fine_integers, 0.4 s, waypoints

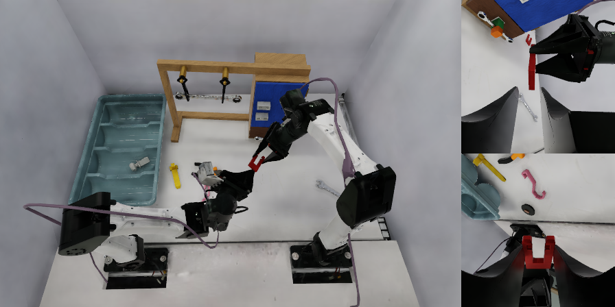R 270 -104 222, 7 50 -86, -50 -73 -47, 34. L 204 -57 228, 94 -33 -11, -7 -48 87, 28. Camera -167 10 942, 53 -2 -85, -2 -100 1
27014,-10419,22157,-25157,6976,968,3371,20385,-5742,22784,17285,6732,12680,2770

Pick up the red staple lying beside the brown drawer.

26937,-10449,22039,-25131,6978,914,0,20904,-6265,22884,17380,6405,12646,2762
